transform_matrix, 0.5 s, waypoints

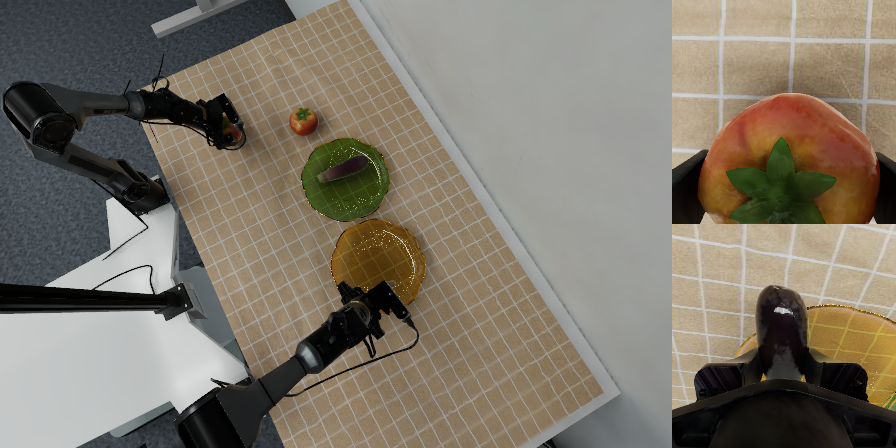R 376 -237 92, 27 7 -96, -16 99 2, 37. L 267 373 36, 33 9 -94, 3 -100 -9, 81. Camera 312 -214 942, 11 21 -97, 88 -47 0
right matrix: -0.950 -0.164 0.267 0.376 -0.151 0.986 0.067 -0.237 -0.274 0.023 -0.961 0.092; gripper: 0.037
left matrix: 0.943 0.026 0.333 0.267 -0.004 -0.996 0.089 0.373 0.334 -0.085 -0.939 0.036; gripper: 0.081

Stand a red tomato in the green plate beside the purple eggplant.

right matrix: -0.948 -0.045 0.314 0.421 -0.041 0.999 0.020 -0.175 -0.314 0.006 -0.949 0.091; gripper: 0.030
left matrix: 0.942 0.024 0.336 0.269 -0.007 -0.996 0.091 0.373 0.336 -0.088 -0.938 0.035; gripper: 0.065
